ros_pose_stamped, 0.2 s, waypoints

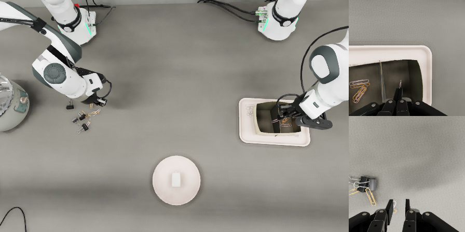R 423 -350 65, -12 4 -99, 32 95 0, 24. L 522 429 138, 2 -32 -95, -6 -95 31, 1. Camera 835 42 1035, -34 -4 -94, -1 100 -4
right_pose: {position: {x: 0.4235, y: -0.3503, z: 0.0652}, orientation: {x: -0.161, y: -0.985, z: -0.010, w: 0.064}}
right_gripper: {position: 0.0237}
left_pose: {position: {x: 0.5224, y: 0.4293, z: 0.1376}, orientation: {x: 0.987, y: -0.026, z: 0.016, w: 0.159}}
left_gripper: {position: 0.0014}

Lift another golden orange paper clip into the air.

right_pose: {position: {x: 0.4285, y: -0.3946, z: 0.0605}, orientation: {x: -0.092, y: -0.996, z: 0.000, w: 0.014}}
right_gripper: {position: 0.0232}
left_pose: {position: {x: 0.4996, y: 0.4769, z: 0.1410}, orientation: {x: 0.990, y: -0.019, z: -0.001, w: 0.141}}
left_gripper: {position: 0.0004}
